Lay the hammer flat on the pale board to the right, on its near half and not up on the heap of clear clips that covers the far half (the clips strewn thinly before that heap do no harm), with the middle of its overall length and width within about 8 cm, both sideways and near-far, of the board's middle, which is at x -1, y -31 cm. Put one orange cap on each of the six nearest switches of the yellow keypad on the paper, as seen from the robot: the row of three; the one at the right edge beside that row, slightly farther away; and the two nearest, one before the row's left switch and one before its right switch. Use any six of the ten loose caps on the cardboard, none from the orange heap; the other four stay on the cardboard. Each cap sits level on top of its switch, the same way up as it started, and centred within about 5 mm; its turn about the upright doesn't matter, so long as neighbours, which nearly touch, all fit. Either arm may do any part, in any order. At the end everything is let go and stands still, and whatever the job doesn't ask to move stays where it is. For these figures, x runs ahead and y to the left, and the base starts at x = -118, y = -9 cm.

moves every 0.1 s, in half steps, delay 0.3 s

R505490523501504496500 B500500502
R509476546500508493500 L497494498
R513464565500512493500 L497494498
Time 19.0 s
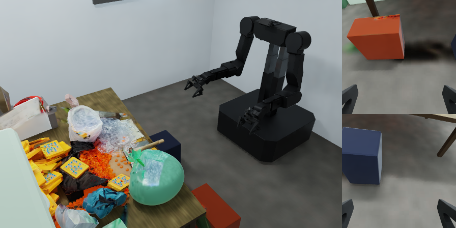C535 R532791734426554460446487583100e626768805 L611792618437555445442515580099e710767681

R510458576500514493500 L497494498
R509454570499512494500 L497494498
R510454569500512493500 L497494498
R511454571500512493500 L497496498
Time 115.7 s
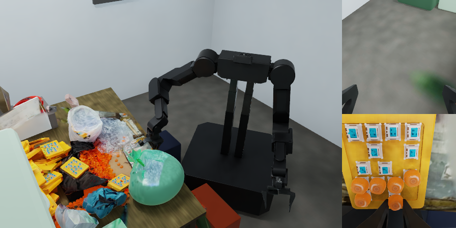C535 R475803587500600500446500584016e474728654 L620792469482555418406515531099e663767579

hold
R499498496
R501500497500500500515
R502500499500500500515
R502500499500500500509
hold
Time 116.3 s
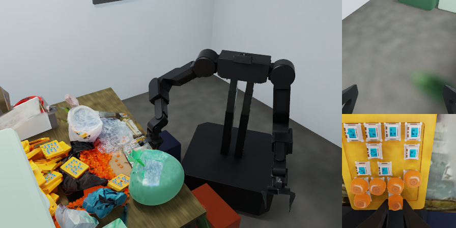C535 R475804587501600500446500584019e474728654 L620792469482555418406515531099e663767579

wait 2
R500476500
R499454498
R498428488
R495412480
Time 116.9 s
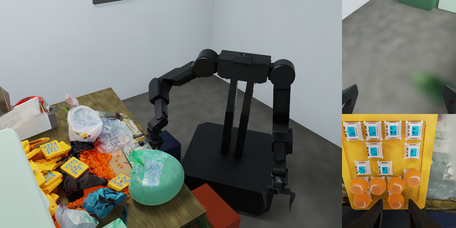C535 R475804587501600501447500585030e474727654 L620792469482555418406515531099e663767579

R495420472495496504500
R497438473494496502500
R501468485
R500482494
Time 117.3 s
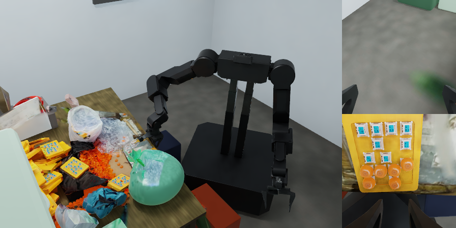C535 R475791586501600502448499585030e471723653 L620792469482555418406515531099e663767579

R501490497
R501488497
R499490496
R499488496
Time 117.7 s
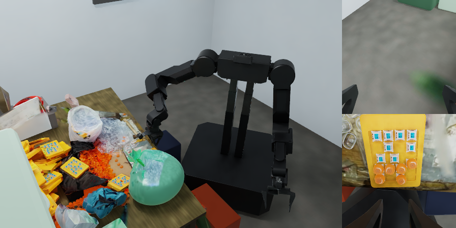C535 R475789584501600501447500585030e469720652 L620792469482555418406515531099e663767579

R499492496
R499494498
hold
hold
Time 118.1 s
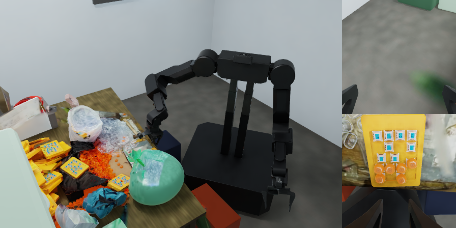C535 R475788584500600500447500585030e469720652 L620792469482555418406515531099e663767579

hold
hold
hold
hold
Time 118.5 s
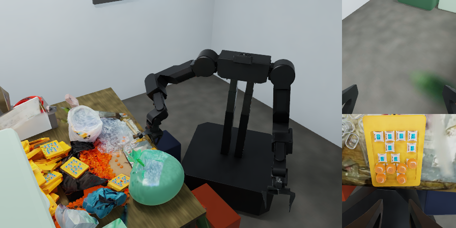C535 R475787584500600500446500584030e469720652 L620792469482555418406515531099e663767579

hold
hold
hold
hold
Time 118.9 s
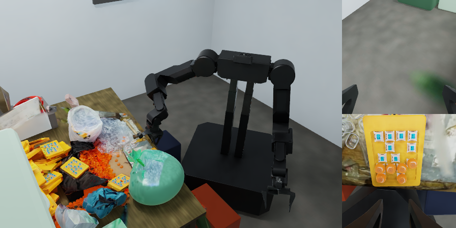C535 R475787584500600500446500584030e469720652 L620792469482555418406515531099e663767579

hold
hold
hold
hold
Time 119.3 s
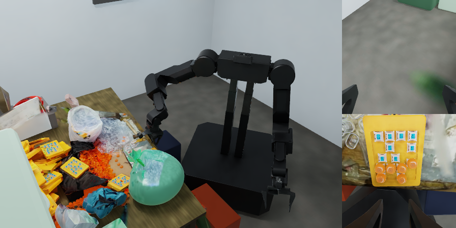C535 R475787584500600500446500584030e469719652 L620792469482555418406515531099e663767579

done
